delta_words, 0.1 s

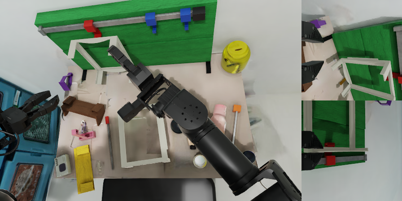R -242 551 371, -67 2 74, 0 -100 2, 8. L -520 649 268, 38 56 74, 89 0 -46, 40. Camera 829, -20 93 32, 98 21 0

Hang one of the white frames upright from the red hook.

R left 1 up 3 away 4 tipaway 0 close 8 L right 0 tipaway 0 open 1
